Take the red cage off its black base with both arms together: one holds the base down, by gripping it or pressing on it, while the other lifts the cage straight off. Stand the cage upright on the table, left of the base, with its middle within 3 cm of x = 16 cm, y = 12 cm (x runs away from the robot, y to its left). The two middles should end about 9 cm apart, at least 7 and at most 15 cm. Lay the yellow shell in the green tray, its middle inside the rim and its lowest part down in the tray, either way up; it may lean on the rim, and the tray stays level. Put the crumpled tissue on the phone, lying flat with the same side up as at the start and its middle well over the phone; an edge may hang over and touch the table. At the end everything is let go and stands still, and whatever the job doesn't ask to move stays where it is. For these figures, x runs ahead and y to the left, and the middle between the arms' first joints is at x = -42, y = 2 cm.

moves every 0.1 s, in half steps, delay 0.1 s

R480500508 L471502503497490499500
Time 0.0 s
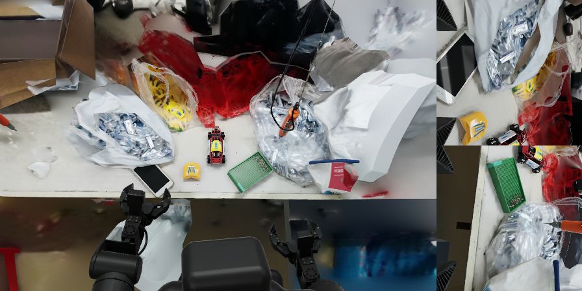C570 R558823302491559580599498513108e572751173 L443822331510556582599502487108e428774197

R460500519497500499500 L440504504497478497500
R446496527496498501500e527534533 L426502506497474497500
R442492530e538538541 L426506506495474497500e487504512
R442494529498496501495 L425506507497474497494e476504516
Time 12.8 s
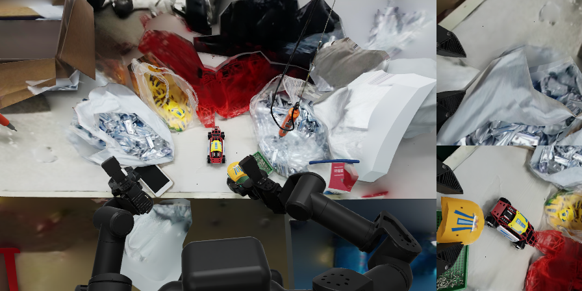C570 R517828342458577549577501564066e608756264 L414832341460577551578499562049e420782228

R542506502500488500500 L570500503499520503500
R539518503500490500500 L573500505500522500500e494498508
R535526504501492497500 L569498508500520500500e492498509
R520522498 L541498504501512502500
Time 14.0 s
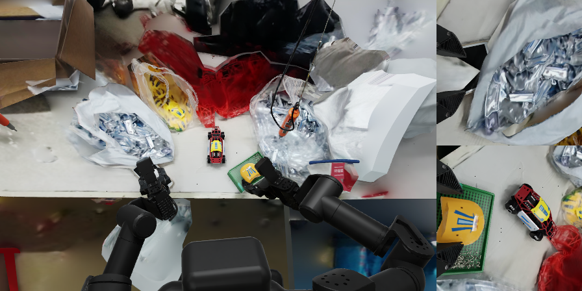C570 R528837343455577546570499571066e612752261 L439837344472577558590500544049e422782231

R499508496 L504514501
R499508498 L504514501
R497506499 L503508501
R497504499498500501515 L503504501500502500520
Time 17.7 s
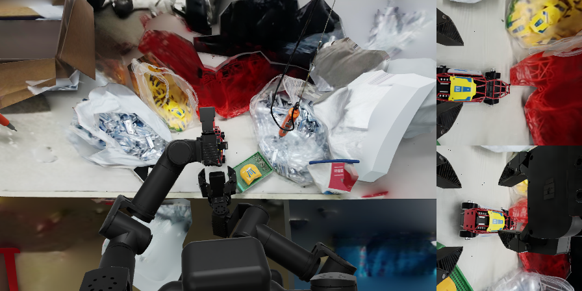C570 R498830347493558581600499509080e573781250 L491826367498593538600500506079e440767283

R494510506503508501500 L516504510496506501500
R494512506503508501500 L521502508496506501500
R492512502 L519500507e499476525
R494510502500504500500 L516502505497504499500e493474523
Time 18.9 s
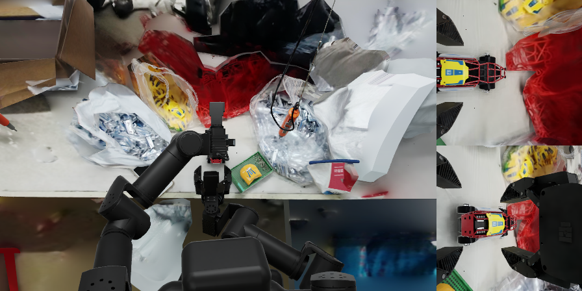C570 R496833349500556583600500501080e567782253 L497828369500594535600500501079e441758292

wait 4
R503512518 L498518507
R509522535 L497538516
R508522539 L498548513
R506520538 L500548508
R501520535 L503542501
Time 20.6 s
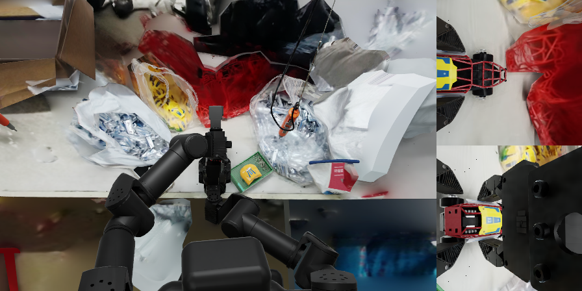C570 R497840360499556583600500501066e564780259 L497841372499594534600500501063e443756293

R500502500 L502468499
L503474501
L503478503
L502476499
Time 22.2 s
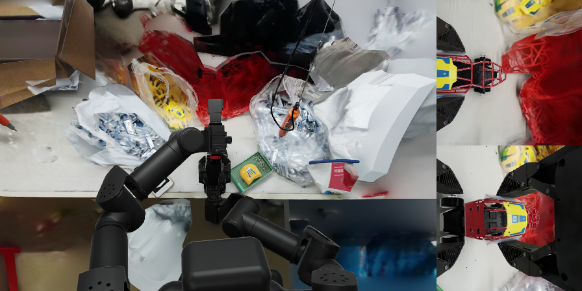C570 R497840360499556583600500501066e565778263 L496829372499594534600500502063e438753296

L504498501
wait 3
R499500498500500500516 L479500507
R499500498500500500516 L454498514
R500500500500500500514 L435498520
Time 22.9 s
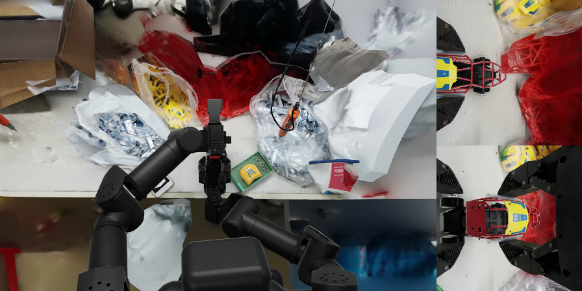C570 R497841360499556583600500501070e566778263 L494829373500594534600500501063e437752296

R498496501500500500507 L438496521
R497480484 L439500519
R498464465 L437502520500496500490
R495458456 L445520517
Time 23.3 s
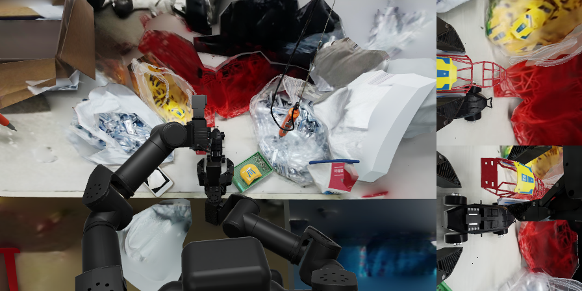C570 R498838357500556583600499500081e568778262 L481830377500594534600499502063e430750296

R494456454e531496492 L454538514
R494456460e528496496 L472550504
R493458471 L485548500
R495464476 L499540496
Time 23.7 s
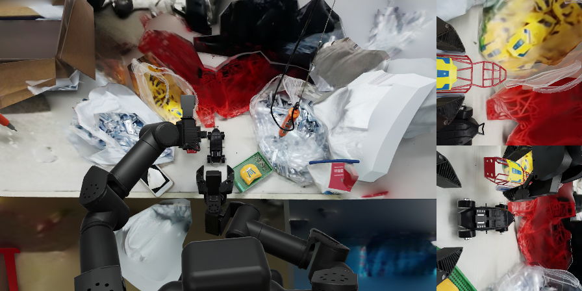C570 R498831348500556583600499501081e573778260 L475837379500594535600499503063e429750296

R495478485 L499524496
R495482489 L497518497
R496480489 L499516498
R496480489 L501516497
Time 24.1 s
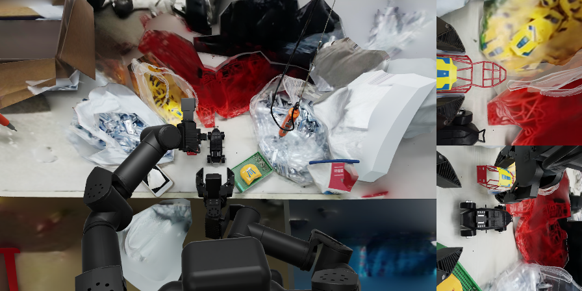C570 R498827345500556583600499501081e575778259 L475841379500594534600499503063e431751296

R496482489 L501514497
R497484490 L499514498
R495482491 L499514498
R497482490e499506484 L499514498
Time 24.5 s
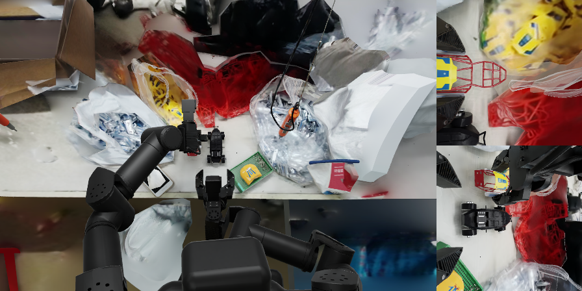C570 R498825343500556583600499501081e575778258 L475843379500594534600500503063e432751296

R496486493e498508480 L499510498
R497490499 L499506496501500502514
R497490503 L499504498501500502514
R497490503 L499502498498500501512
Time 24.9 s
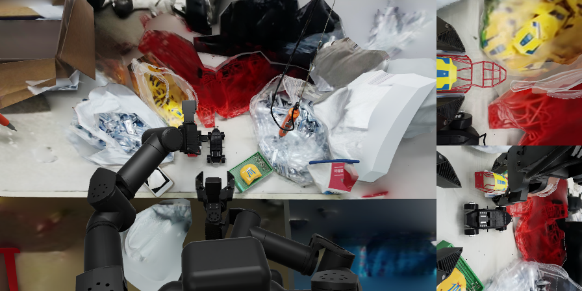C570 R498824342500557582600499501081e575779256 L475844379499594535600500503071e433752296

R497490503 L497502499498500501505
R497490503
R497494503
R499496503
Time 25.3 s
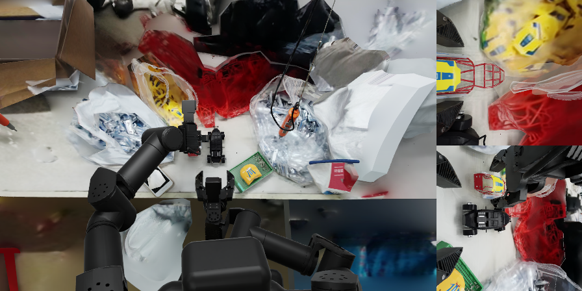C570 R498824342499556583600500501081e575779256 L474844379499594534600500503076e432751296

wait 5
L501454497
L501406496
L498382492
L494382481
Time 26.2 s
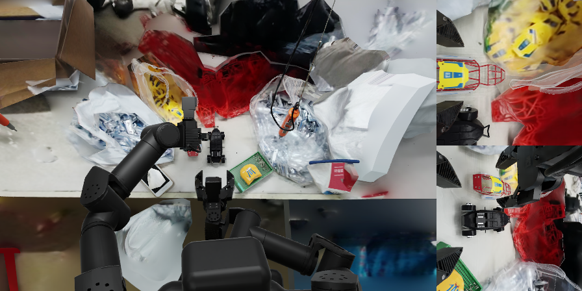C570 R497823342499556583600500501081e575779256 L474830377498594533600501503076e427750295

L498434486
L499480498
hold
hold
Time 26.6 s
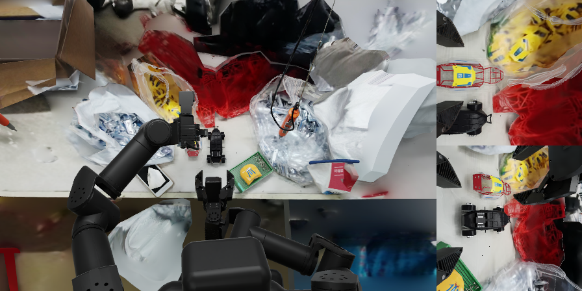C570 R498823342499556583600500501081e575779256 L474822375499594534600500502076e422749294

hold
hold
hold
hold
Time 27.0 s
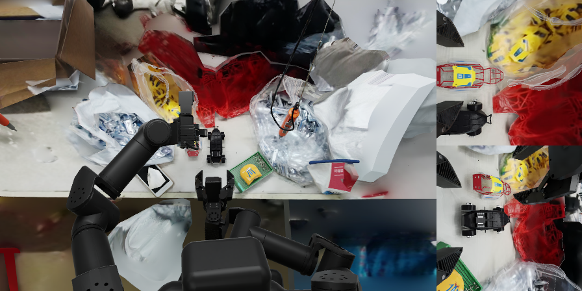C570 R498823342499556583600500501081e575779256 L474822375499594534600500503076e422749294

hold
hold
hold
hold
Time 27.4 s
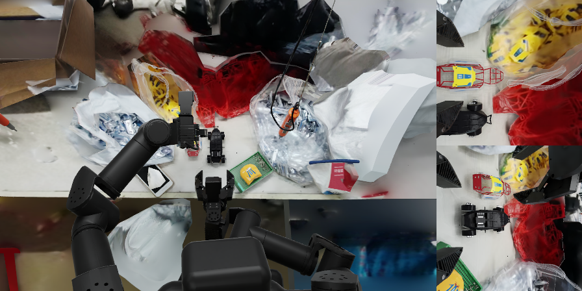C570 R498823342499556583600500501081e575779256 L474822375499594534600500503076e422749294

hold
hold
hold
hold
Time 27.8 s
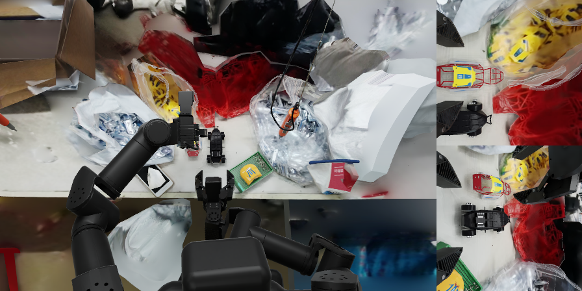C570 R498823342499556583600500501081e575779256 L474822375499594534600500503076e422749294

done
